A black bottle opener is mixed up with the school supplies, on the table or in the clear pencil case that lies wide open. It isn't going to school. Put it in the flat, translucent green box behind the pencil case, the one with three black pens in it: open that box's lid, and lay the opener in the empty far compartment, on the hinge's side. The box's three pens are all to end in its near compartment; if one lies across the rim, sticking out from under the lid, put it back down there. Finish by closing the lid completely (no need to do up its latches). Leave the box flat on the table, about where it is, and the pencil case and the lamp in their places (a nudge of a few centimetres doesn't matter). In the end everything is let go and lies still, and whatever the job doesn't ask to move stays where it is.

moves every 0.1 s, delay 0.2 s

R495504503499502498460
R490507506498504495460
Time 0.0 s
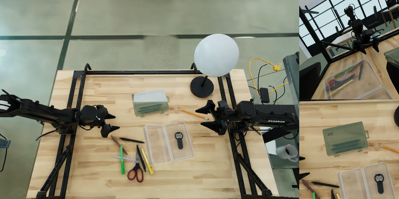C564 R557700323400495493491546589074 L456741330581557513460539583080

R482512510496508491468
R476516513495511488487
R473519515495512487500
R473519516495512487500
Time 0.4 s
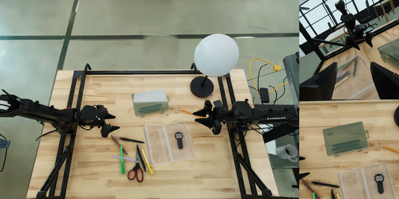C564 R549705327400508505508550586037 L456741330581557513460539583080

R473520515494512487500
R473519515494512487500
R473519515494512487500
R473520515495512486500
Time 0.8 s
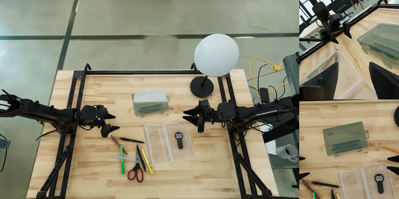C564 R540713332405526518529552580036 L456741330581557513460539583080

R474520515495512486500
R475519514494512486500
R479519511494512486500
R482517510494513486500
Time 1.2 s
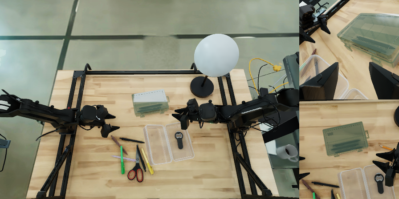C564 R528722339418548531555549568036 L456741330581557513460539583080

R486517508494513486500
R488517508494513486500
R491517506494512486500
R492514504495511487500
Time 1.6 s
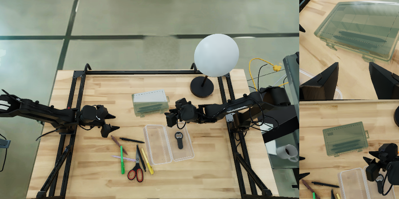C564 R523729342436566540575540553036 L456741330581557513460539583080

R495510503496508491500
R496508503496508491500
R496508503496508490500
R497506502496508491500
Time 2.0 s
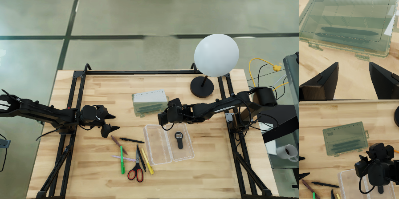C564 R521734343452577543586531541036 L456741330581557513460539583080

R498505501497508491500
R498504501496508491500
R498504502496508491500
R498505501496509491500
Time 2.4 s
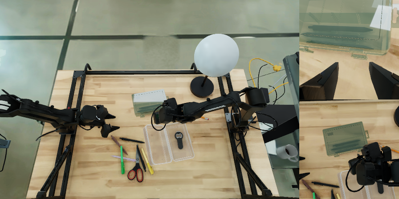C564 R520736344468584544594520529036 L456741330581557513460539583080

R498505501496509490500
R498503501497506493500
R499501501499502497500
hold
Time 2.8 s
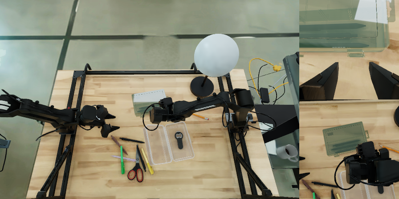C564 R520737344482588543598511518036 L456741330581557513460539583080

hold
hold
R500504503
R499508507
R498507510
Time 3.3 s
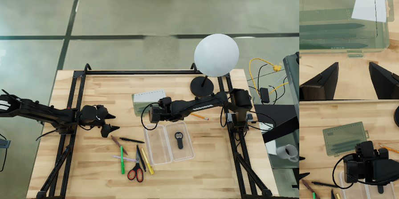C564 R519738344482589543598511519036 L456741330581557513460539583080

R498505510
R499502506500500500480
R500500502500500500480
R500501499500500500487
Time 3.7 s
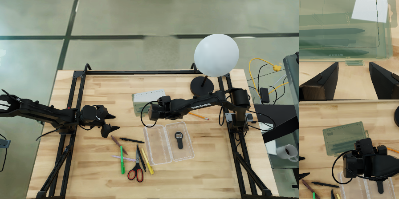C564 R519740348482588543598511519029 L456741330581557513460539583080

hold
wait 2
R500493500495500499506
R500488501490500498500
R499480503484499498500
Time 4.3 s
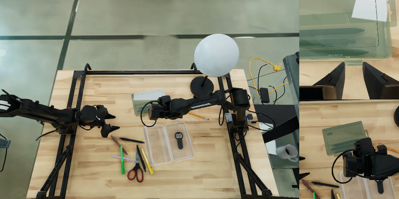C564 R519739348483590540598511518020 L456741330581557513460539583080

R500476503480499497500
R499475506479500497500
R498475506479500497500
R499477509480499496500
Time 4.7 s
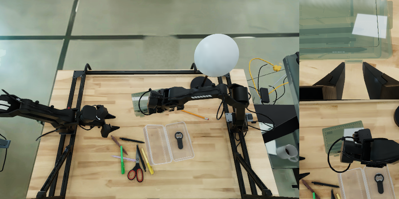C564 R519731349487598518598510515020 L456741330581557513460539583080

R498477509479499496500
R498481508482499497500
R499485507485500498500
R499492504492500499500
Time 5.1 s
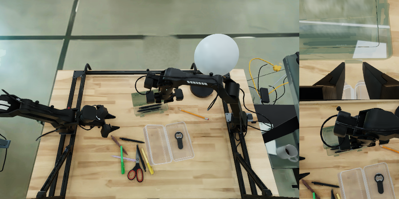C564 R518722354493599488599508513020 L456741330581557513460539583080

R499497502
hold
hold
hold
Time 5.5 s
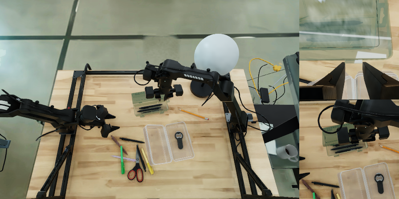C564 R517720354494598484599508512020 L456741330581557513460539583080

R500499500500500500514
R500499500500500500510
R500500500500500500506
hold
hold
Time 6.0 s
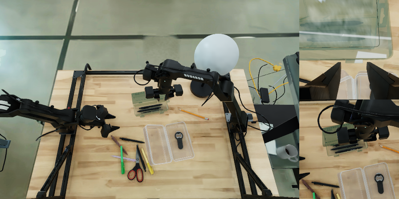C564 R517720355494598484599508512030 L456741330581557513460539583080

hold
R499500497505497502500
R499500493510495504500
R497501491514493506500
R494501492516493507500
R490502494517492506500
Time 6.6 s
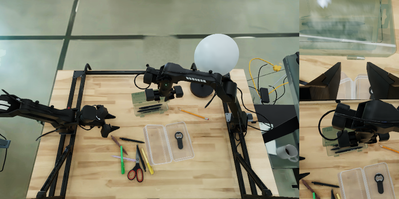C564 R517721352489599497597512521030 L456741330581557513460539583080

R486503495518492506500
R484504496518492506500
R484504495517492506500
R484503495517492506500
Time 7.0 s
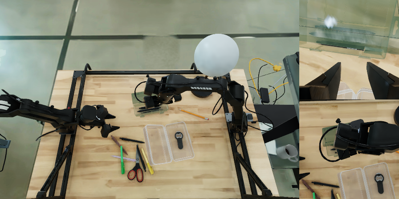C564 R512722350480597516593514533030 L456741330581557513460539583080

R484502495517492506500
R484503496517491506500
R484503498517492507500
R487504500518492507500
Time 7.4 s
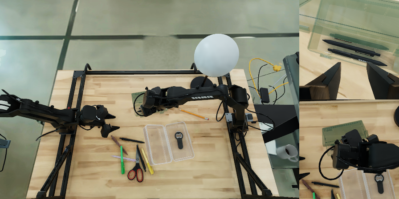C564 R505723347468588535587513547030 L456741330581557513460539583080

R489505502518492506500
R491506506517492506500
R491507508517492506500
R493504511516492506500
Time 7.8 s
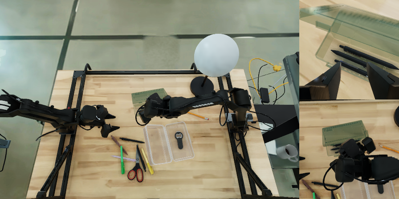C564 R501726348455574550580508560030 L456741330581557513460539583080

R493500512516493505500
R495487516509496503500
R496476519503498501500
R496472522499499499500
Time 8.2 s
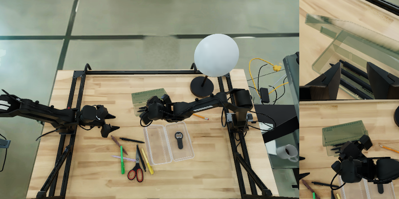C564 R497724354445560558573501568030 L456741330581557513460539583080

R496475523498499498500
R496479527497498497500
R495483530496497497500
R494488531496497497500
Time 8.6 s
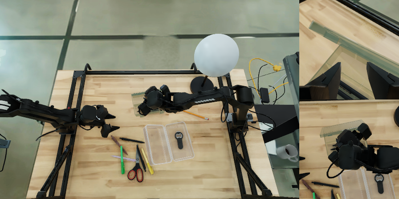C564 R495715364446563555572501570030 L456741330581557513460539583080

R494493532496497496500
R494498534496497496500
R494501534496497496500
R494505533496497496500
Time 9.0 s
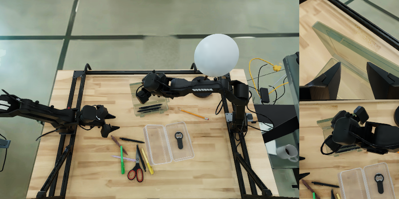C564 R493713376447569550569502572030 L456741330581557513460539583080

R493509532496496495500
R495509525497497496500
R496507517498498497500
R499505503
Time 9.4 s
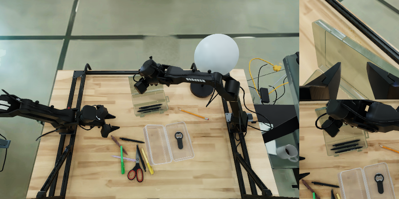C564 R491716388449575544566501575030 L456741330581557513460539583080

R501502493
R503501482
R503498478
R503499483
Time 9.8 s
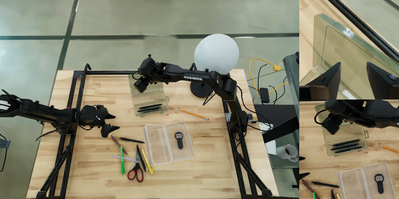C564 R491718387450576543566501576030 L456741330581557513460539583080

R502489489500500501520
R502478492500500501520
R501477494500500501513
R500484497
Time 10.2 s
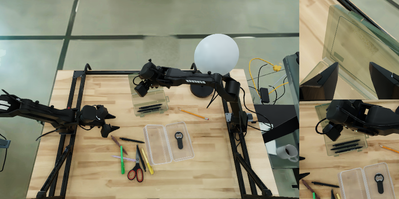C564 R492712381449575543565501576049 L456741330581557513460539583080

R500492499
R500497500
hold
hold
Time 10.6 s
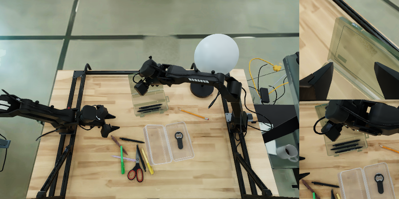C564 R492709380449575543565501576049 L456741330581557513460539583080

R503501495501496499495
R506502489501491497495
R510504482502485496500
R512504479502482496500
R514505477502481495500
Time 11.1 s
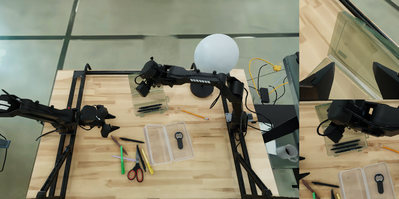C564 R495710376447576537555498584045 L456741330581557513460539583080

R514505477503480495500
R514506477503480495500
R513508477502481495500
R513507477502481496500
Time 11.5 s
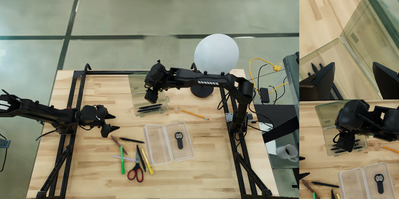C564 R501712367443579524530492595045 L456741330581557513460539583080

R514508477502481495500
R514508477502481495500
R514507477503480495500
R515508477503480495500
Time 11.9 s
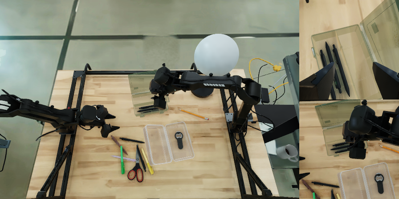C564 R506715359443581513507489599045 L456741330581557513460539583080

R515508477502481496500
R514509477502481495500
R514509477502481495500
R514508477503481495500
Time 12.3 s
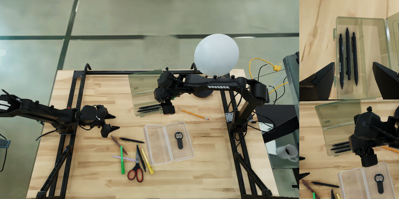C564 R511718350446584501480486597045 L456741330581557513460539583080

R515509477503481496500
R515509478502480496500
R515509478502480495500
R514508477502481495500
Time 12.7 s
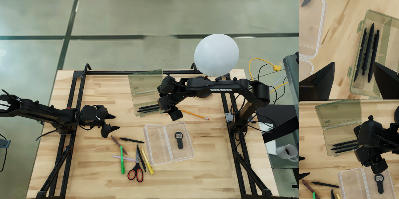C564 R517721341453588490453485587045 L456741330581557513460539583080

R514509477503481495500
R515509477503481495500
R515509478502481495500
R515509478502480495500
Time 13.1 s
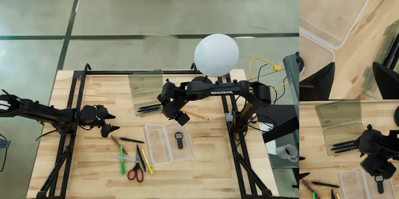C564 R524725330464591481429486569045 L456741330581557513460539583080

R515509477502480496500
R515510478503481495500
R515510478503481495500
R514510478502481495500
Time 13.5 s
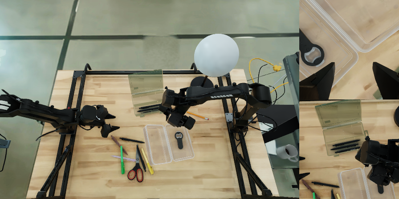C564 R530729322476594476412490547045 L456741330581557513460539583080

R515511478502481495500
R515511478502481495500
R514511479502482495500
R509507487502488497500
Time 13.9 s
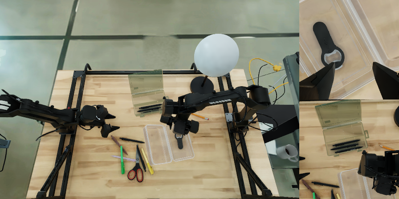C564 R536732314487596474403494525045 L456741330581557513460539583080

R507506490502491498500
R507506490501491498500
R508506489501491498500
R507505491501492498500
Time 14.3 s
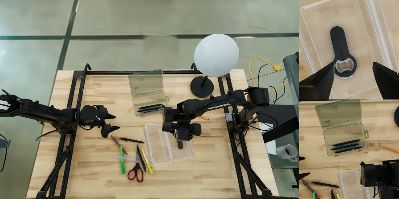C564 R539735309495597475400497509045 L456741330581557513460539583080

R504503494501495498500
R503503496500495499500
R503502496500496499500
R504502496500496499500
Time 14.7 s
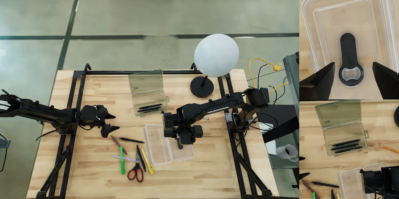C564 R542737306499597475400499500045 L456741330581557513460539583080

R502502495501496499500
R502503496501497499500
R502502496500497499500
R502501498
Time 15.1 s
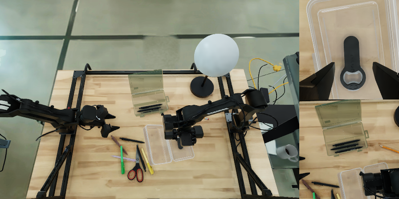C564 R543738304502597476400500496045 L456741330581557513460539583080

hold
hold
hold
hold
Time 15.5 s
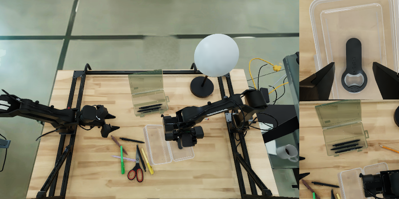C564 R543738304502597476400501494045 L456741330581557513460539583080

R499505500
R498511500500499500500
R498517500
R498521500500498500500
R499521500
R500518500
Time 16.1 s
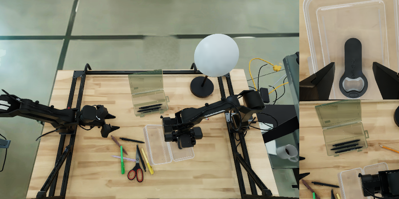C564 R542745304503597476400501492045 L456741330581557513460539583080

R500512500
R500506500
R500502500500500500460
R499500500500500500460
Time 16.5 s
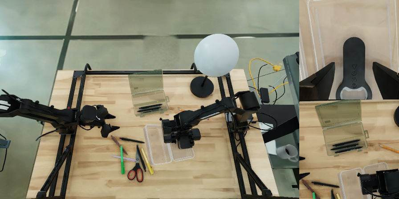C564 R542749304503597476400501492039 L456741330581557513460539583080

R500500500500500500467
R500500500500500500472
R501500500500500500472
R500500500500500500472
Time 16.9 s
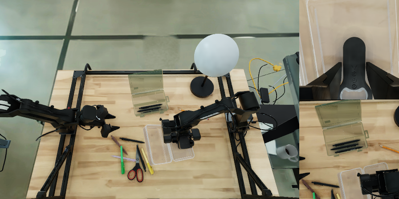C564 R542749304503597476400501492029 L456741330581557513460539583080

R500497500
R499492500
R500483500
R500476500
R500473500
R500473500
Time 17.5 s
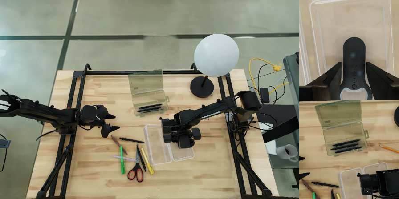C564 R542743304503597476400502492029 L456741330581557513460539583080

R499479500
R500486500
R500494500
R500498500
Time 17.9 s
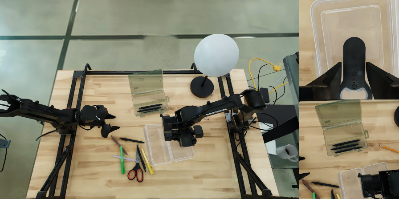C564 R542736304504597476400502492029 L456741330581557513460539583080

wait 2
R497498502501502501490
R488497509502508501490
R477496519503516502490
R467495530504524502490
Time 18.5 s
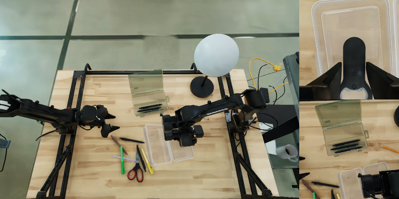C564 R541735305502597477400501495029 L456741330581557513460539583080

R460493539505530503490
R456492548506535504490
R457491557506539505490
R459490564505541506490
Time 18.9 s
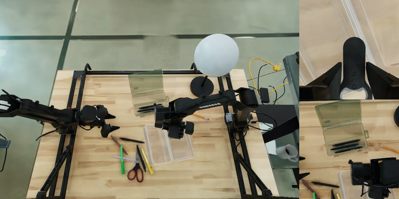C564 R525733320490598485406496534029 L456741330581557513460539583080

R463489567504541507490
R468490569504540507490
R475491567504538507490
R481491562503534507490
